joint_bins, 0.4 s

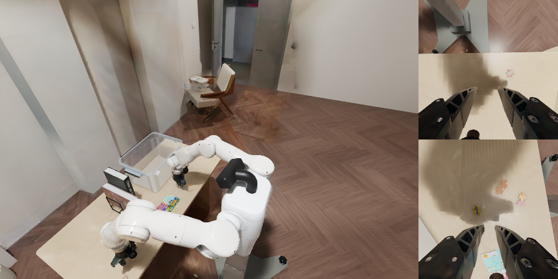R joints 9 -88 -78 -52 -88 -19 -46, 522 -162 31, -1 0 -100, -96 28 1, 27. L joints -32 -62 91 -84 26 -36 2, 420 361 72, 0 0 -100, -8 100 0, 39. Camera -158 501 1169, 43 -67 -61, -84 -54 0

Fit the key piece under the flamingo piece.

120 128 120 144 110 156 116 83 128 128 128 128 128 128 128 118
